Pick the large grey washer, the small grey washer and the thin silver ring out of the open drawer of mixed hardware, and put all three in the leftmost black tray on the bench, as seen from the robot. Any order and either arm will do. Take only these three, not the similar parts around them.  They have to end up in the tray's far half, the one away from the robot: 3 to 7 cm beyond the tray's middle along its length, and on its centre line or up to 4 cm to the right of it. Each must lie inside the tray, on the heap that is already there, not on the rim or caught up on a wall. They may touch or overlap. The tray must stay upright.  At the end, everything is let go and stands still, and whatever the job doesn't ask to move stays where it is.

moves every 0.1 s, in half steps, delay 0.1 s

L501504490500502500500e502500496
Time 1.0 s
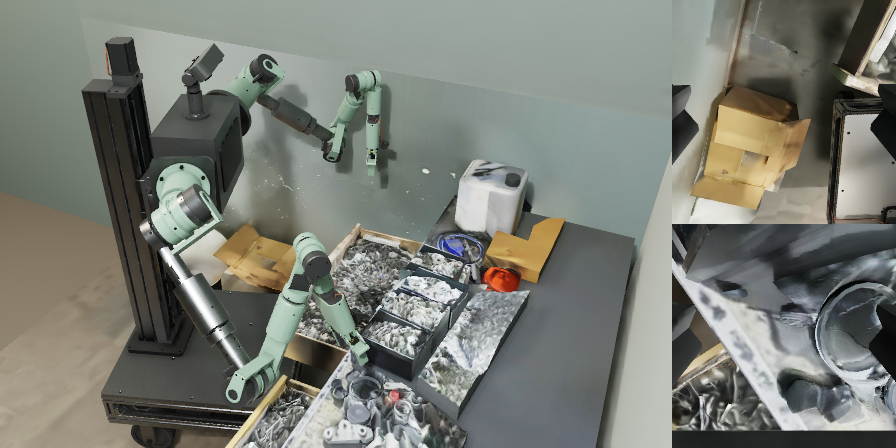C534 R513786530531595499551482416077e461771504 L534786753501600498487499401077e504764785

R499500508 L508508461498510498500e507498489
R501500508 L514522424498520500500e514496476
R501500506 L513536396498528500500e518494464
R501500506 L507546375498534500500e519492456
R500500504 L499556361500538500500e523490449
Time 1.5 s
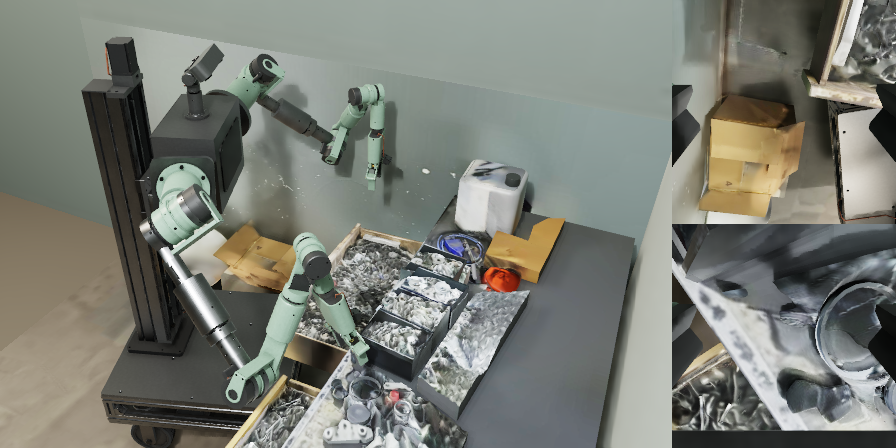C534 R513786530531595499551482416077e461771504 L535793735499600498470498405077e506763780

L491564358500540500500e522490443
L481570363500538500500e518490444
L477572376500536498500e516490446
L475568394500534498500e513490450
L475558414500528498500e511492457
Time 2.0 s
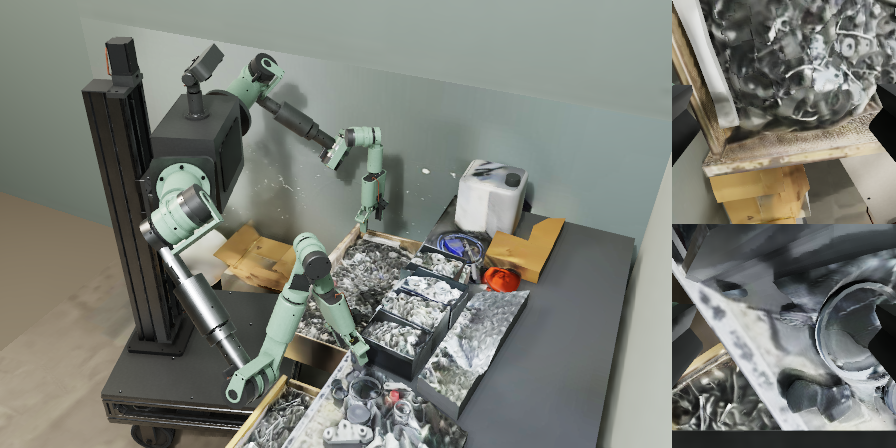C534 R513786530531595499551482416077e461771504 L531813700498600500438499422077e510761766

L479544438500520498500e508494465
L490524465500512498500e506496479
L499504486e503496492
L501494494
L502494496
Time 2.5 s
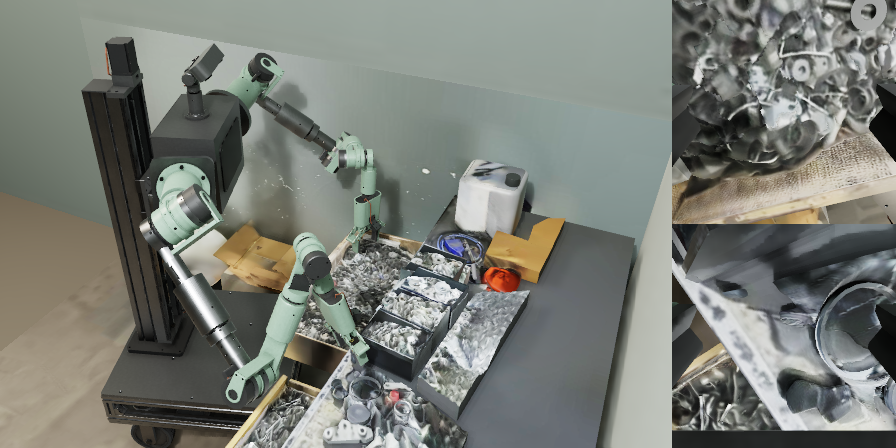C534 R513786530531595499551482416077e461771504 L527822689499600501428500431077e512760759

L502494496
L504494496
L504494498
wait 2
L495510487500504504500e505496487
L479536456503514510500e514484460
L468560431506522515500e521468431
L474568426508522515500e524460419
L487558439505516512500e518460424
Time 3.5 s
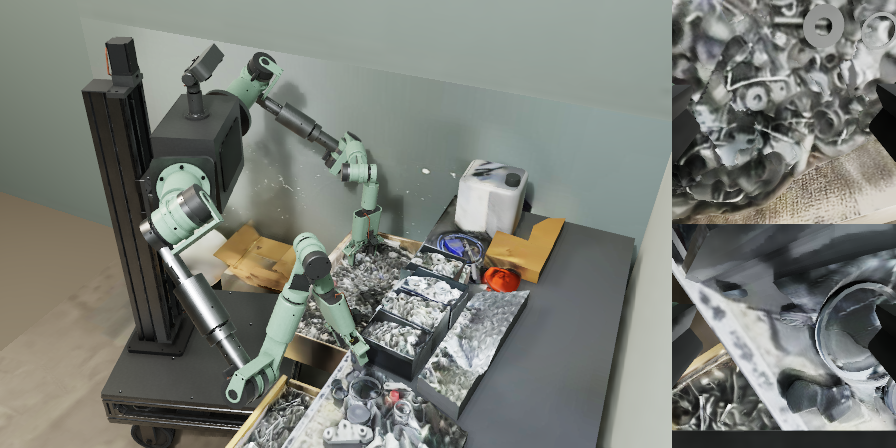C534 R513786530531595499551482416077e461771504 L522833676490599505419495441077e515756750

L498534462503508506500e511472451
L502512484e504488479
L502500496
hold
hold
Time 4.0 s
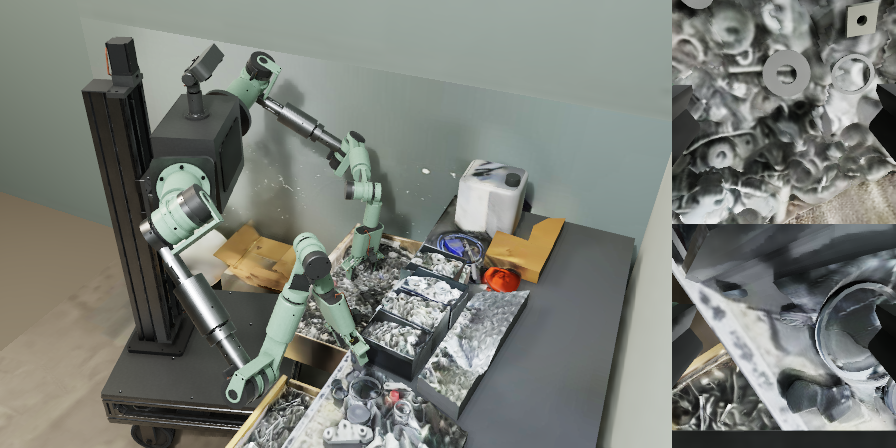C534 R513786530531595499551482416077e461771504 L522838671488599507417493444077e517751741

hold
L498502500500500500460
L498504502500500500460
L498504502500500500460
L496504500502500500470
L496504502502500500490
hold
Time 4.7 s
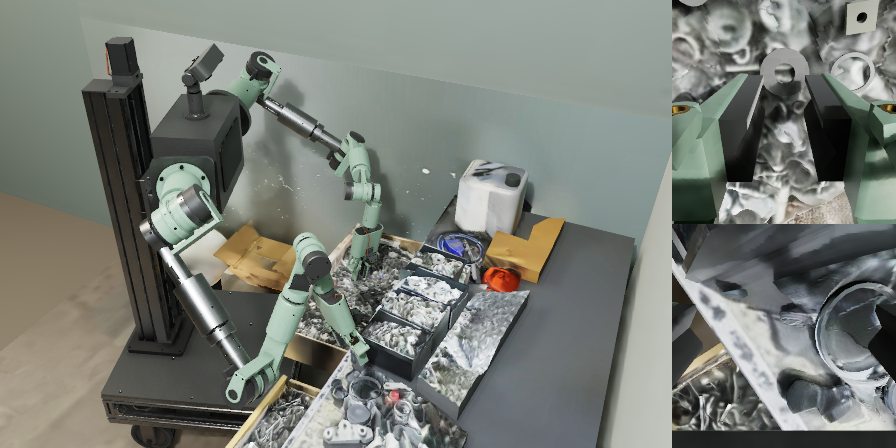C534 R513786530531595499551482416077e461771504 L521838671488599507417494444020e516751741

L500502500
L500504500
L500504500
L500504500
L500504500
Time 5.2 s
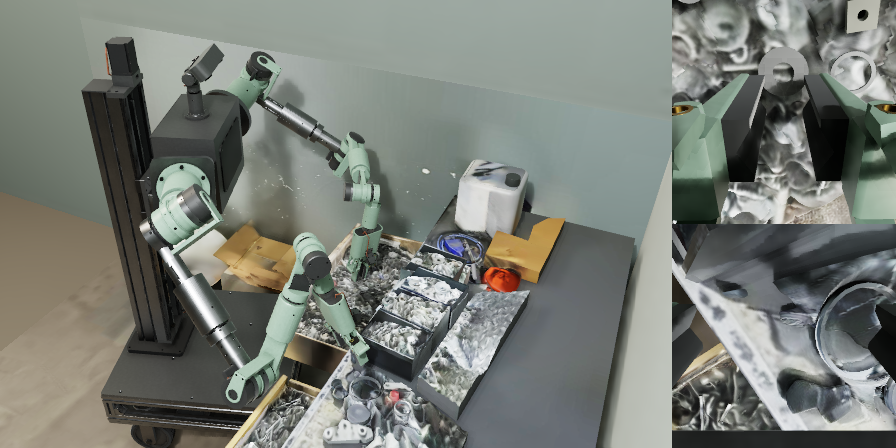C534 R513786530531595499551482416077e461771504 L521839672488599508417494444019e516752741

L500504500
L500506500
L500506500
L498504500
L498504500
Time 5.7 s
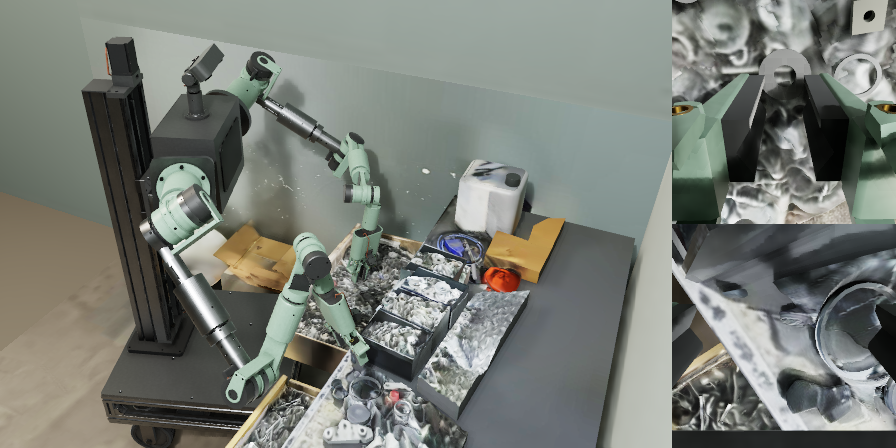C534 R513786530531595499551482416077e461771504 L521840672488599508417494444019e516752741

L500504500
hold
L500504500
L500504500
hold
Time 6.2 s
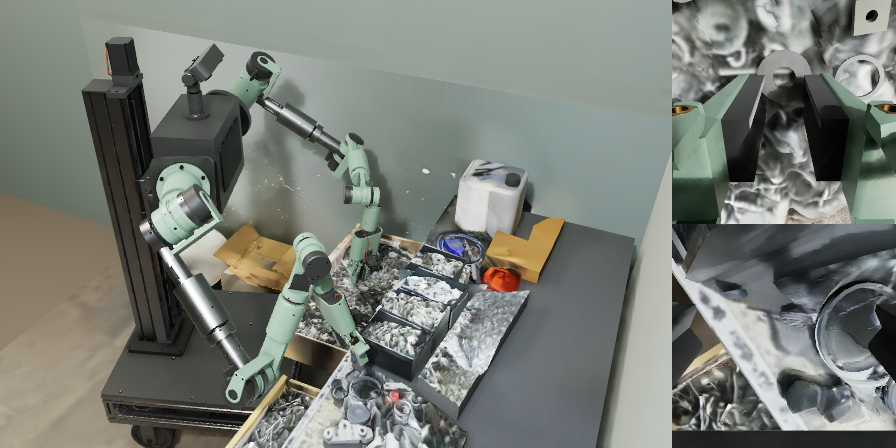C534 R513786530531595499551482416077e461771504 L521841672488599508417494444019e516752741

L500502500
L500504500
hold
L500504500
L500506500
hold
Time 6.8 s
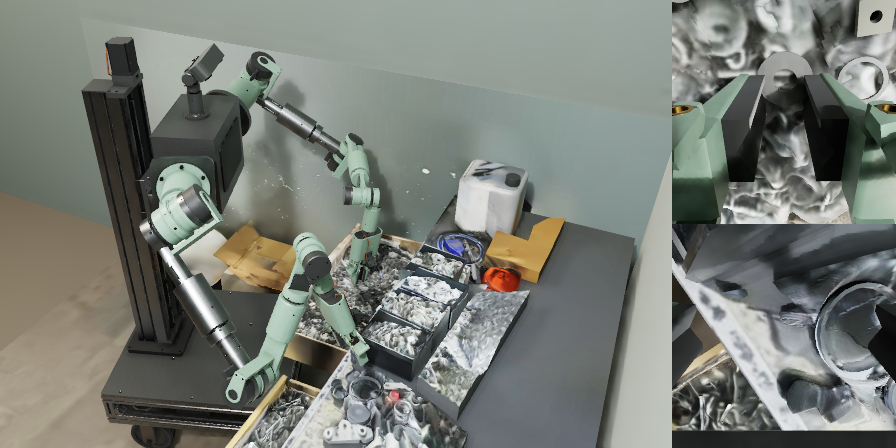C534 R513786530531595499551482416077e461771504 L521842672488599508417494444019e515753740

L498502500
L498504500
L500500500
L500500500
hold
hold
L500502500
L500504500
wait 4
L500502500500500500495
L500502500500500500495
L498502500500500500495
L500502500500500500507
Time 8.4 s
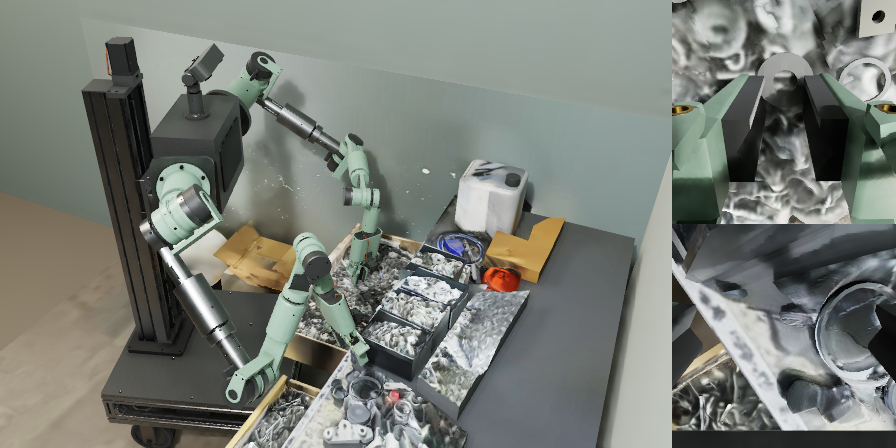C534 R513786530531595499551482416077e461771504 L521843672488599508417494444019e515753740

hold
hold
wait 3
L498502500500500500490
hold
L500502500500500500493
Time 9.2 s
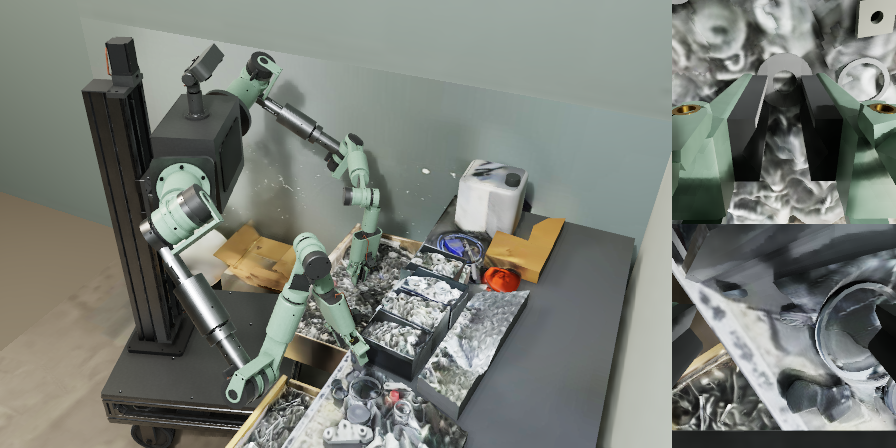C534 R513786530531595499551482416077e461771504 L521842672488599508417494444011e515753740

L500500500
hold
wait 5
L500500500500500500495
L500500500500500500507
hold
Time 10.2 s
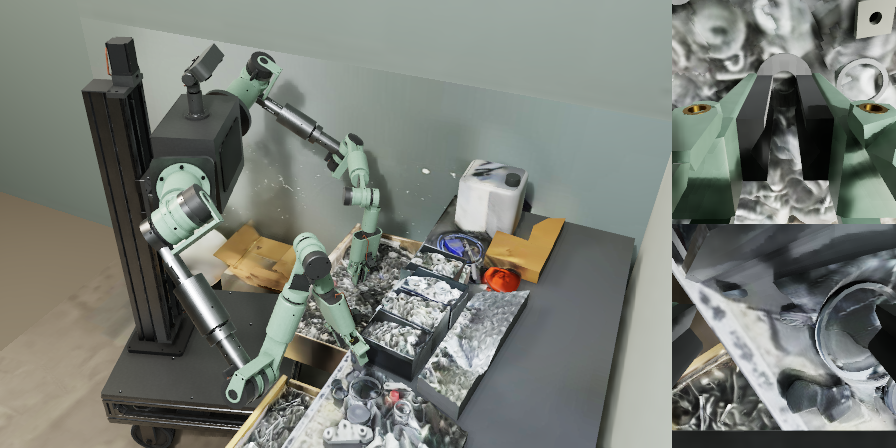C534 R513786530531595499551482416077e461771504 L521842672488599508417494444011e515753740

hold
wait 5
L502466500498498498500
L504430498
L506430495493498495500
L505440493489496493500
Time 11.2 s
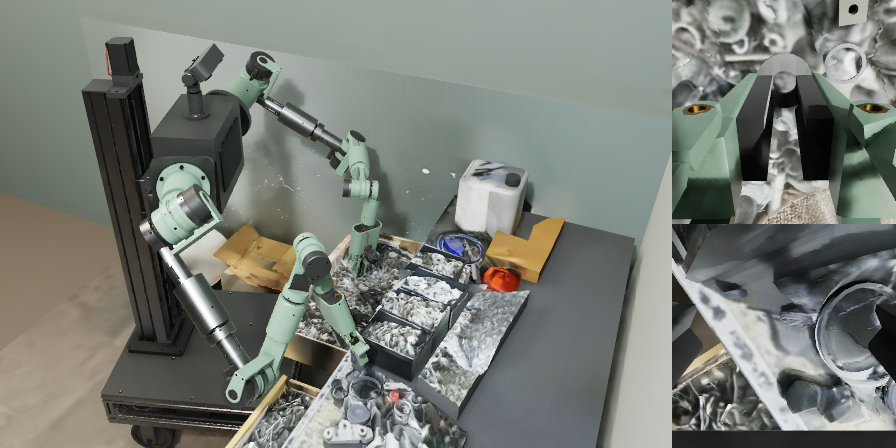C534 R513786530531595499551482416077e461771504 L520834671489599506418494443011e517750742

L506444497491494493500
L508442495491494491500
L509440493489494491500
L509438493489492491500
L511434491489494491500
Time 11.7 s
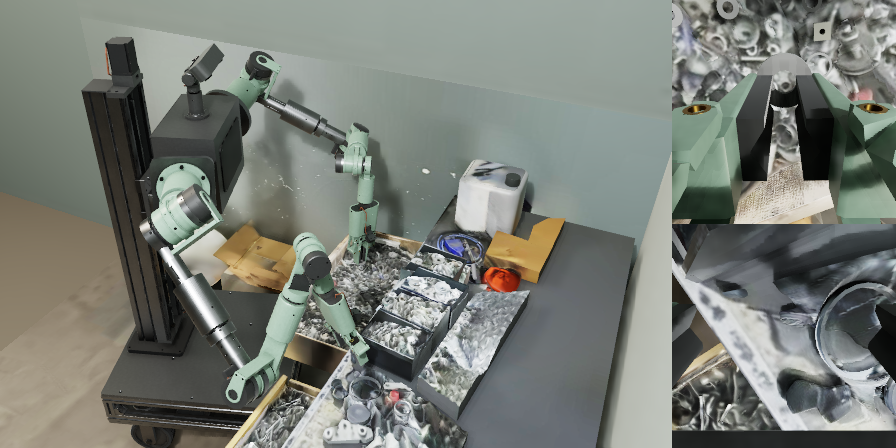C534 R513786530531595499551482416077e461771504 L522818670496600496421495438011e520746748

L511434489489494491500
L513436487489492491500
L514438484489494491500
L516442482489494491500
L516446480489494491500
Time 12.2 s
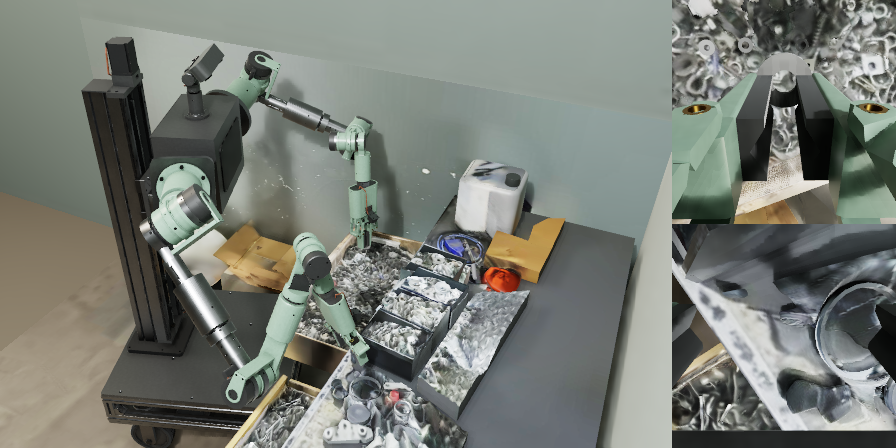C534 R513786530531595499551482416077e461771504 L525801666505599486426494433011e523741751

L516450480491494491500
L518452480491494493500
L518454478491496493500
L518456476491496493500
L520458476491494493500
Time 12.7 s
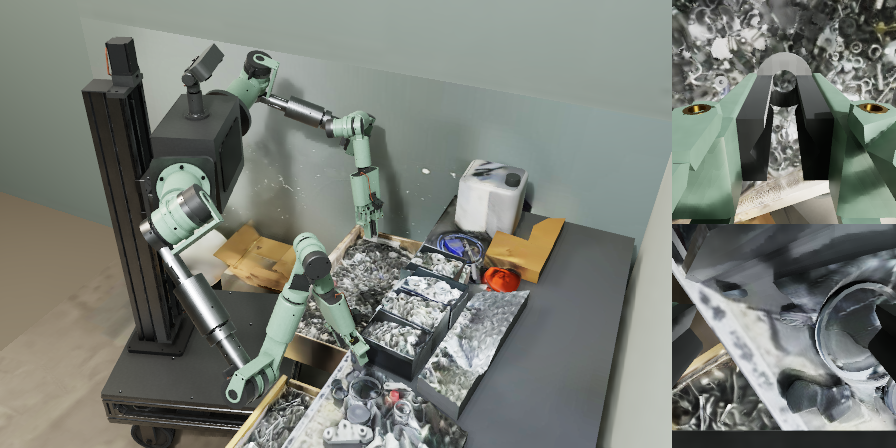C534 R513786530531595499551482416077e461771504 L530787660514596477430494429011e526735750

L520460476491494493500
L520462476491496493500
L520462476491496493500
L519464474491496493500
L521466472491496493500
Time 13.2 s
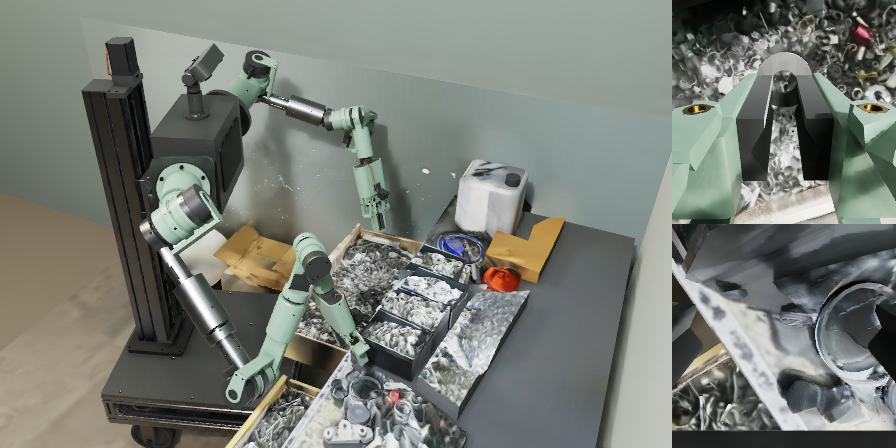C534 R513786530531595499551482416077e461771504 L535778654521593471433492426011e527732747

L521468472493494493500
L523470471493494493500
L525472469491496495500
L525474469491496495500
L521480474493496495500
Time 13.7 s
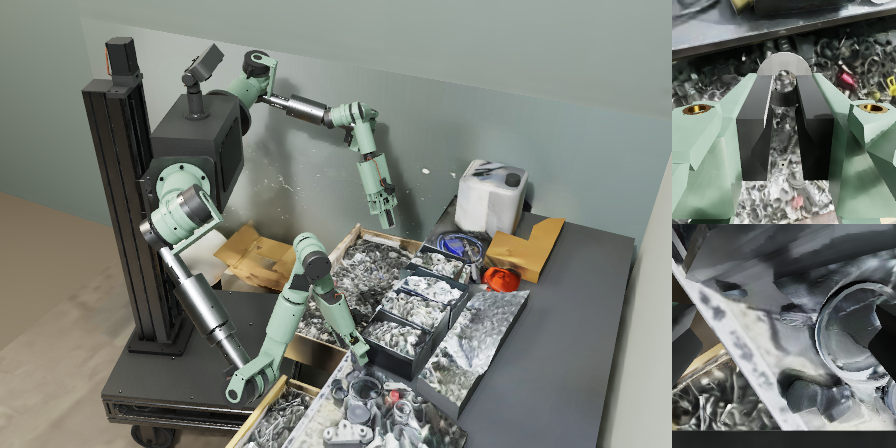C534 R513786530531595499551482416077e461771504 L542770646528589465436491424011e527729744

L518486478495496494500
L516488480495498494500
L510490485
L512492485496498498500
L516492482496496496500
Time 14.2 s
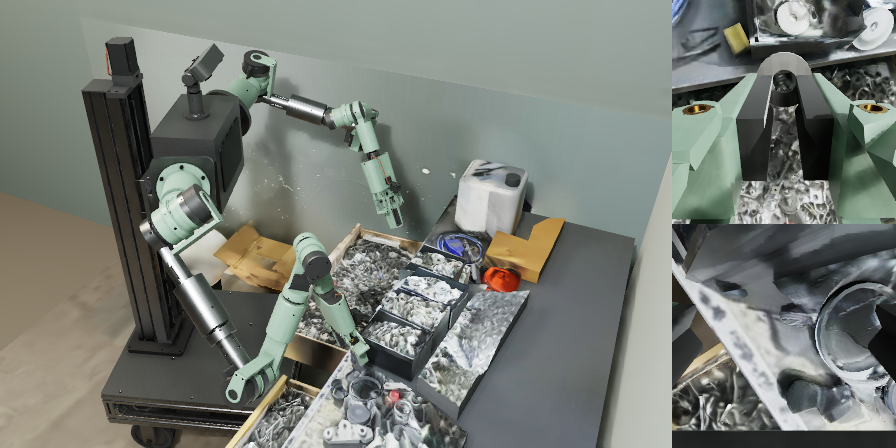C534 R513786530531595499551482416077e461771504 L546766641533586462438489422011e528727741

L518492480496496496500
L514492482
L514494484496498496500
L516496480495498494500
L518496480496498496500
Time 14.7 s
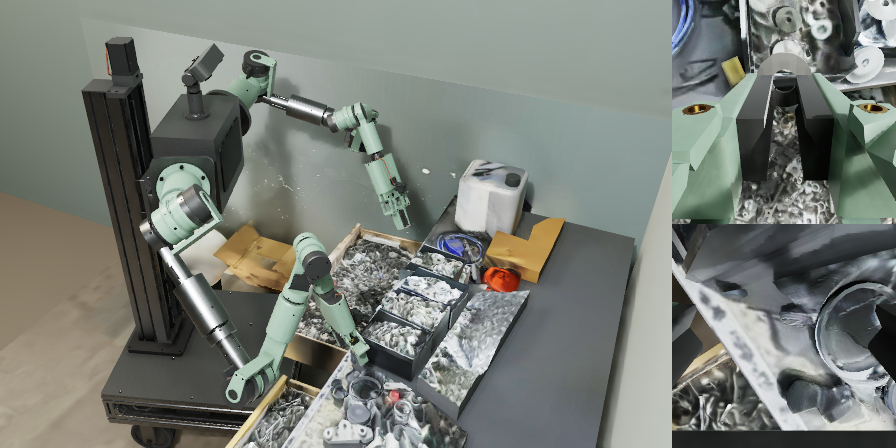C534 R513786530531595499551482416077e461771504 L551763635537583459440488421011e527727739

L514496484496498496500
L514496482496498496500
L516498480496496496500
L518498480496496496500
L514498482
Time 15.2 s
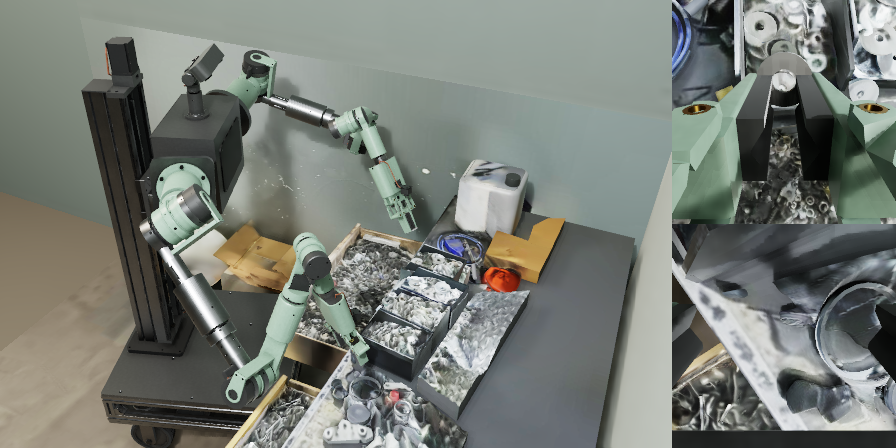C534 R513786530531595499551482416077e461771504 L555763631541581457442487420011e527728737

L514500482496498496500
L518502480496498496500
L518502480496498496500
L512500485
L512500485498498496500
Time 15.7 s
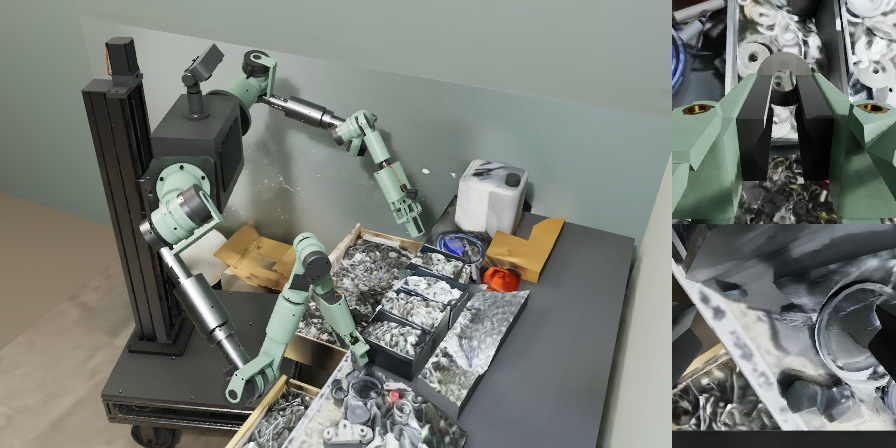C534 R513786530531595499551482416077e461771504 L560763626544578455443485419011e526728734

L518502480496496496500
L518504480496496496500
L513502487
L512502485498500498500
L518504482
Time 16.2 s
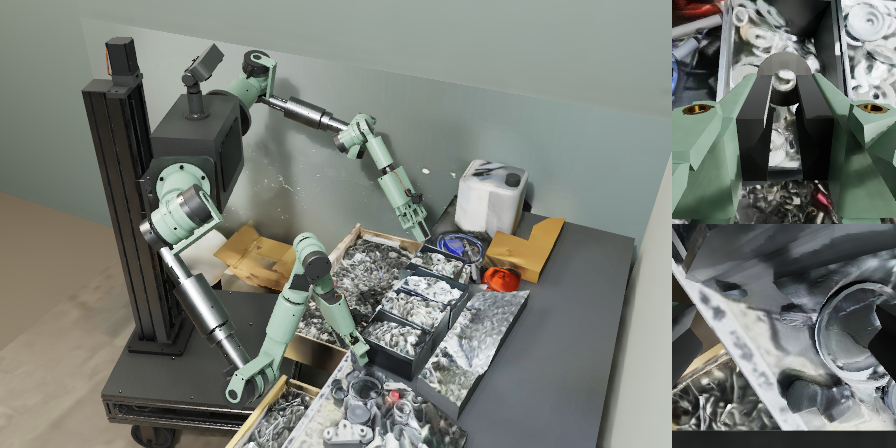C534 R513786530531595499551482416077e461771504 L564763621547575454445484418011e525729732

L518504480498500498500
L514504482498498498500
L514504482
L516504482
L514504484
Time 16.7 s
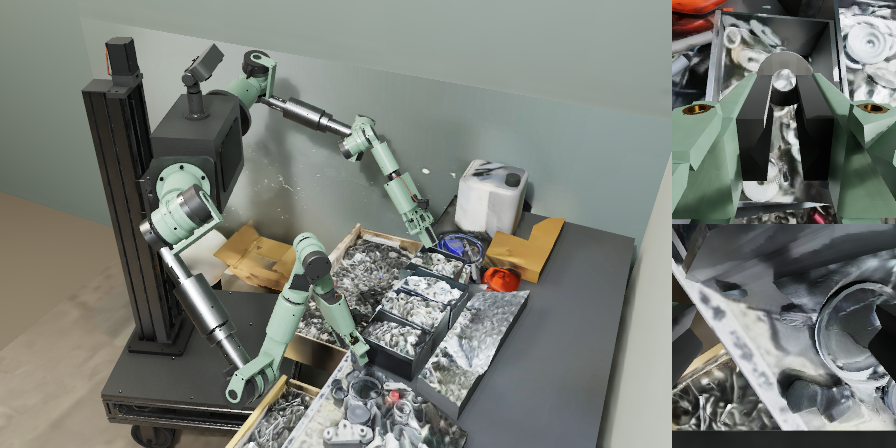C534 R513786530531595499551482416077e461771504 L569765617548574453446483418011e524729729

L512502485
L507502489
L507502491
L509502489
L509502489
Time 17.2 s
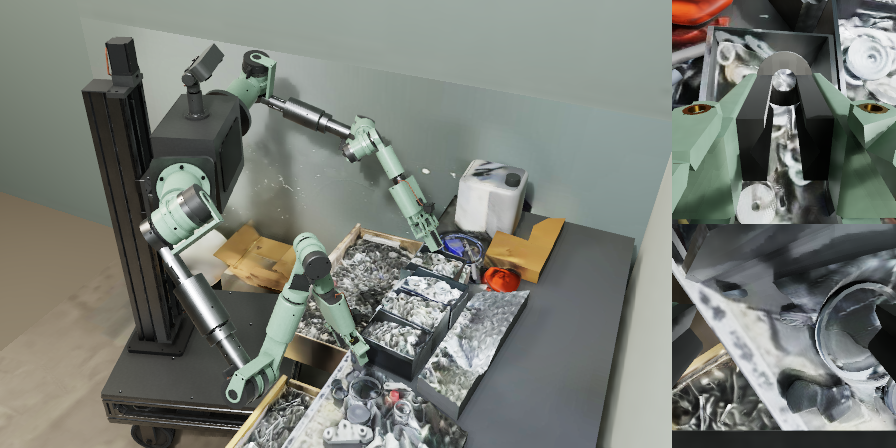C534 R513786530531595499551482416077e461771504 L572766614549574453446483418011e523728726

L507502489
L507502491
L505502491
L505502493
L505500493
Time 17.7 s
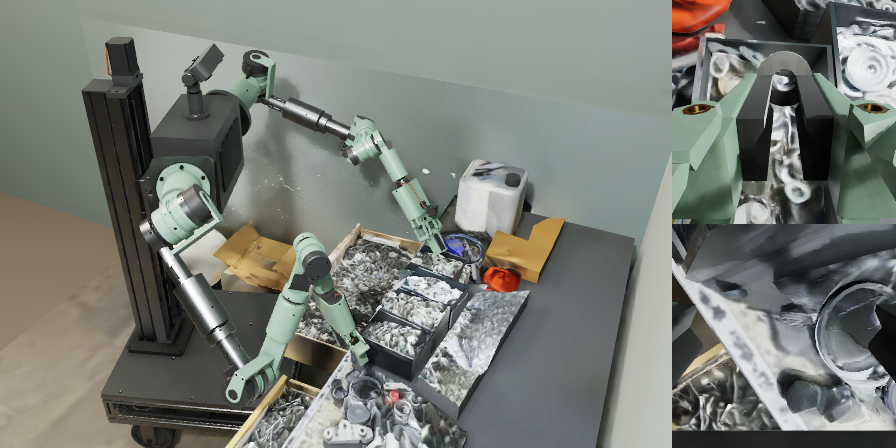C534 R513786530531595499551482416077e461771504 L574766612549574453446483418011e523728724

L506500495
L504500496
L504502496
L504502496
L502500496e504490504
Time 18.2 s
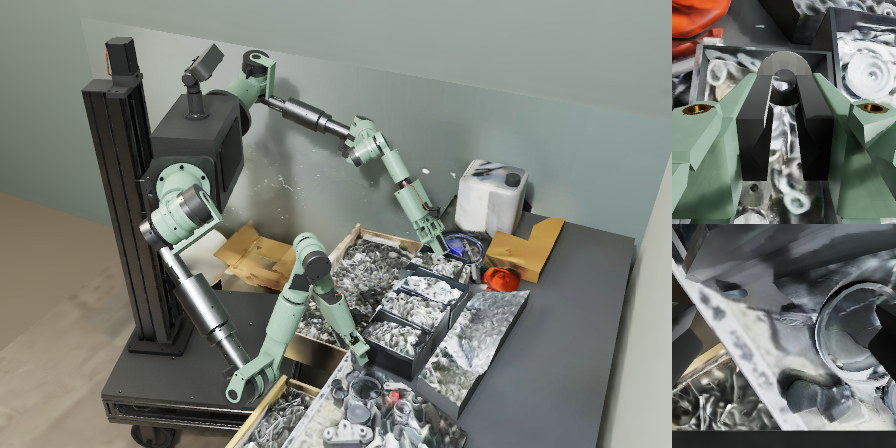C534 R513786530531595499551482416077e461771504 L575767610549574453446483418011e523727723

L502500496e504488504
L504500496
L504500496
L504500496
L504500496
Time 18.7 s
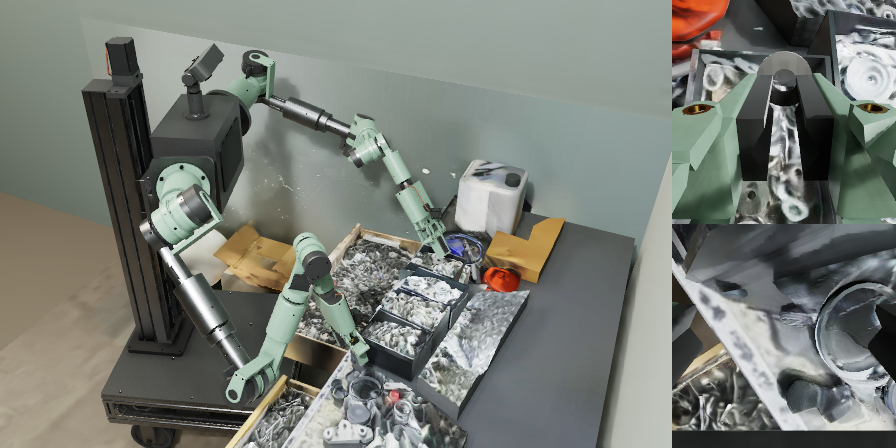C534 R513786530531595499551482416077e461771504 L576767609549574453446484418011e523725722

L502500498
L502500496
L504502496
L504500496
Le505490506
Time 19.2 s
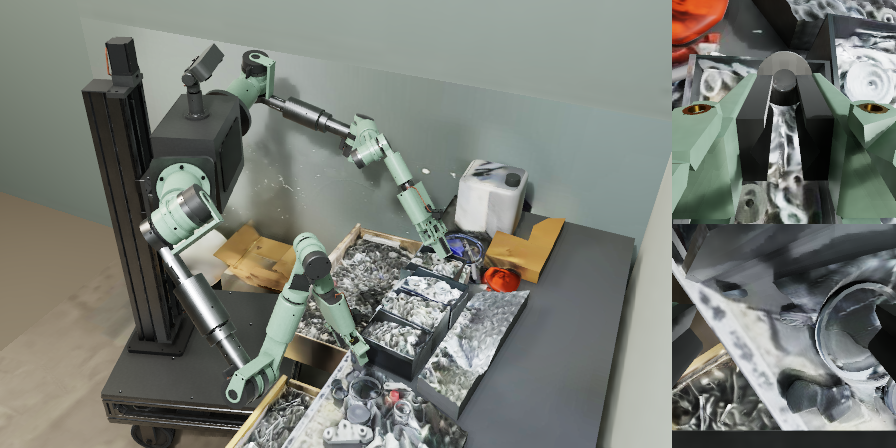C534 R513786530531595499551482416077e461771504 L577767608549574453446483418011e523725721

Le505492508
hold
hold
hold
L502508496498500498500
L505516493
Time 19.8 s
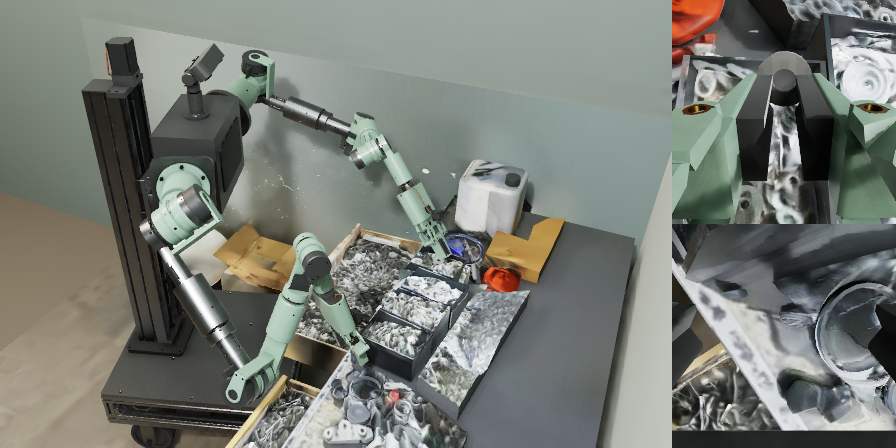C534 R513786530531595499551482416077e461771504 L577767607549573453445483418011e523724721

L505518493
L505516491
L503514492
L505512493
L503510494
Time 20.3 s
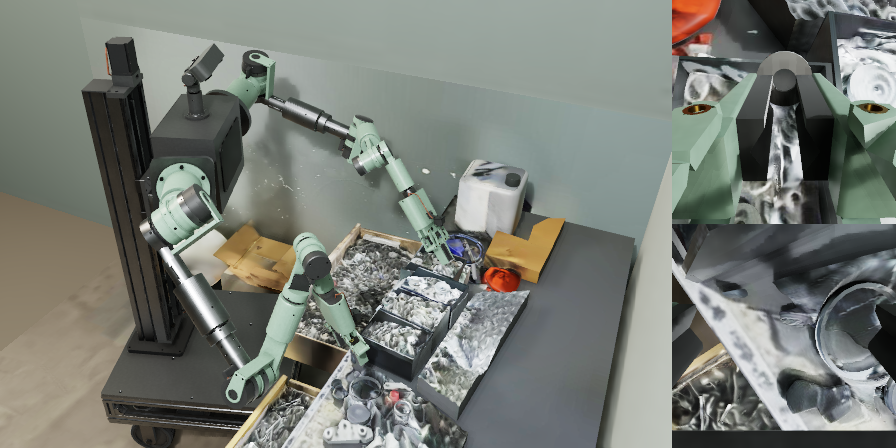C534 R513786530531595499551482416077e461771504 L578771606549573452446483418011e522726720

L502506496
L502506498e504490504
L502508498e504490504
L502508500
L500508500
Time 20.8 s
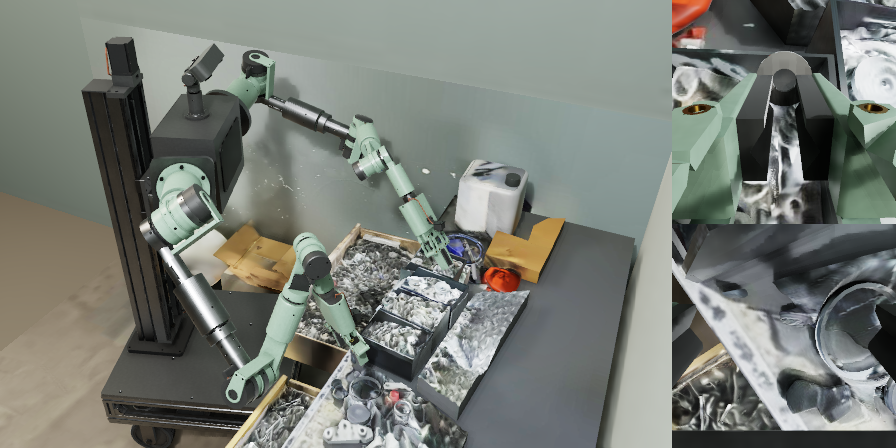C534 R513786530531595499551482416077e461771504 L578774605549573453445484418011e522725720

L500508500
L502506498
L502506498
L500506500
L500504500
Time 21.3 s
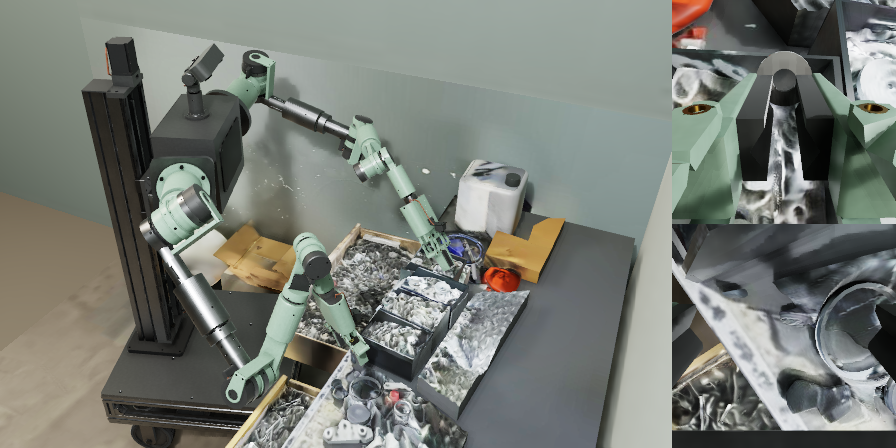C534 R513786530531595499551482416077e461771504 L579775605549573452445483418011e522726720

L500504498e504490504
L500504498e504490504
L502504500500500498507
L502504500
L500504500
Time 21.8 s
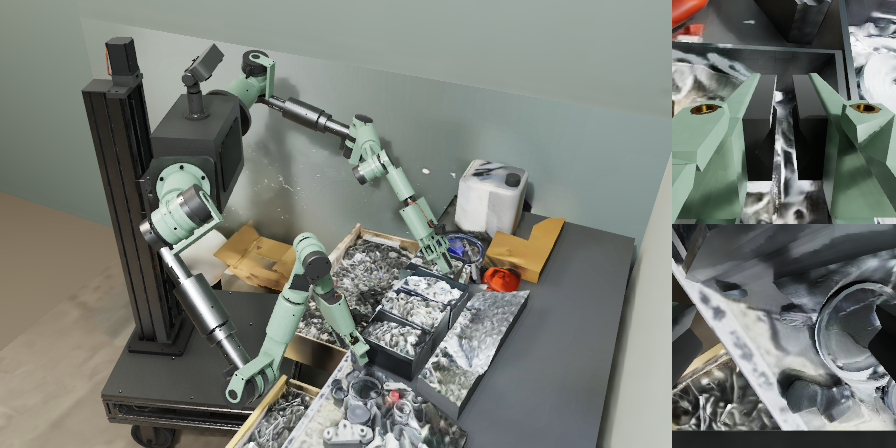C534 R513786530531595499551482416077e461771504 L579777604549573453445484418008e522725720

L500500500500500500507
L500500500
hold
L500500500500500500507
hold
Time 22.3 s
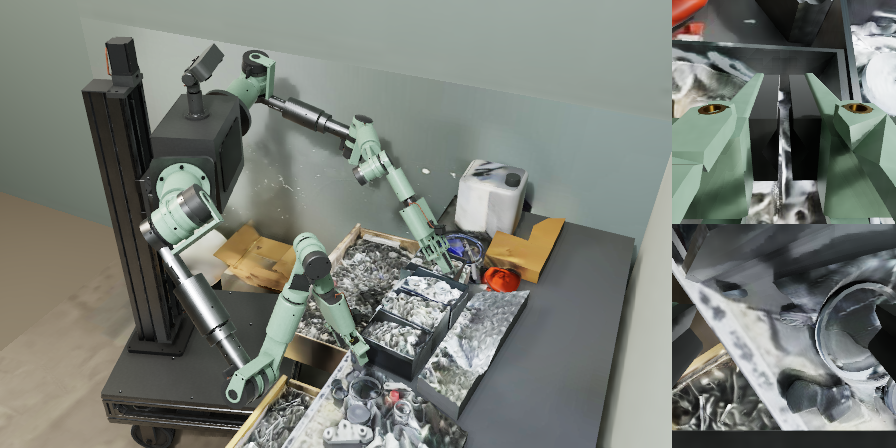C534 R513786530531595499551482416077e461771504 L579777604550573453445484418004e522725720

L500470500500500500514
L500440502500500500508
L488430517500500500518
L471430531500500500512
L468430538500500500525
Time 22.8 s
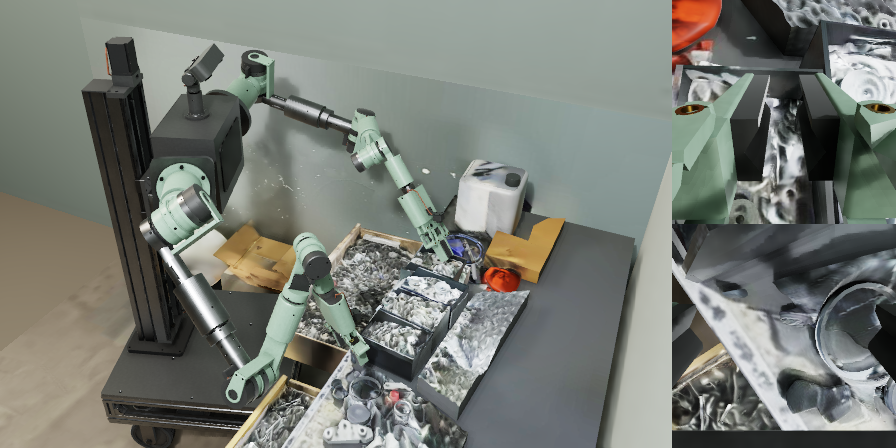C534 R513786530531595499551482416077e461771504 L576766607549573453445484418018e524720722

L468430538500500500518
L468432538500500498512
L468432538
L482460520
L496490504
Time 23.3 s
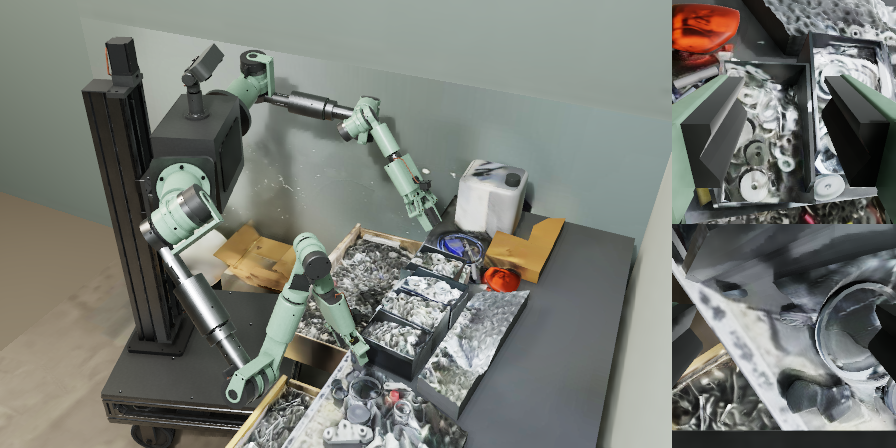C534 R513786530531595499551482416077e461771504 L568746616550572452445483418038e528712729

hold
hold
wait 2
L505508493502502502495
L508516485506502501495
L508518481506502501500
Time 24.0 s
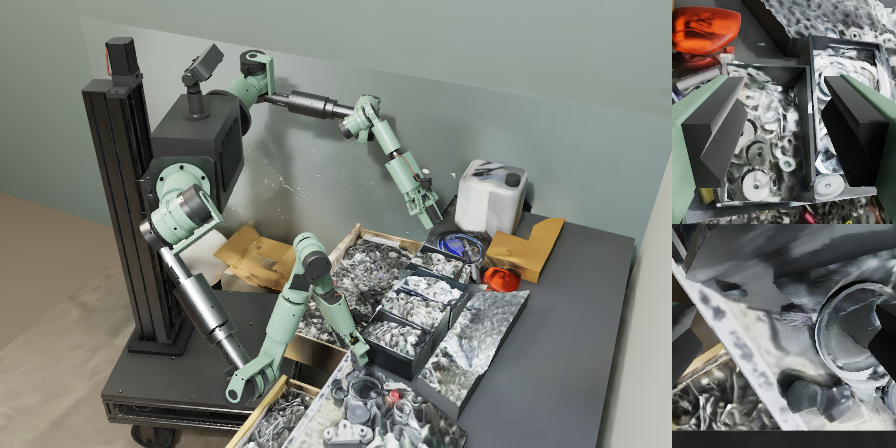C534 R513786530531595499551482416077e461771504 L569748616549573453445485418036e528712729

L508518481506504501500
L508520483506504501500
L503510490
L505510489502502502495
L508518485506504501495
